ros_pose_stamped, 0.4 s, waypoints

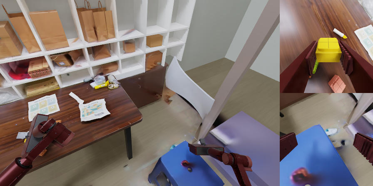R 610 -390 -154, 61 2 -79, -1 -100 -4, 92. L 518 527 90, 19 71 -68, 94 6 34, 31. Base. Camera 182 1 692, 75 -1 -66, -1 -100 1
right_pose: {position: {x: 0.6097, y: -0.3898, z: -0.1538}, orientation: {x: -0.946, y: 0.013, z: -0.322, w: 0.017}}
right_gripper: {position: 0.0920}
left_pose: {position: {x: 0.5181, y: 0.5273, z: 0.0904}, orientation: {x: -0.578, y: -0.712, z: -0.366, w: 0.160}}
left_gripper: {position: 0.0312}
base: {forward: 0.0000, left: 0.0000, turn_left: 0.000}

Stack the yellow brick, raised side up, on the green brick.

left_pose: {position: {x: 0.5078, y: 0.5291, z: 0.0950}, orientation: {x: -0.605, y: -0.656, z: -0.409, w: 0.192}}
left_gripper: {position: 0.0255}
